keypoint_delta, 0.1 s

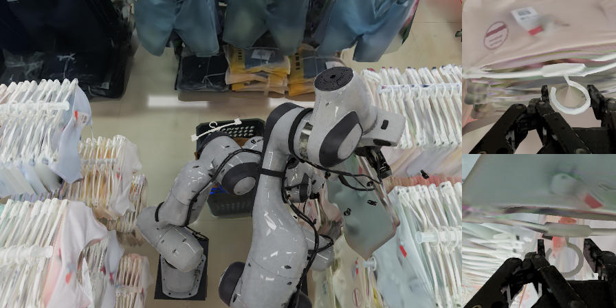R 364 729 361, 54 84 -9, -19 23 96, 49. L 380 1366 561, 49 87 3, 2 -5 100, 47. Camera 1983, -1 88 48, 100 1 0

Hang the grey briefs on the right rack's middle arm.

R500500500494507530506494471 L501500500500500514499501486
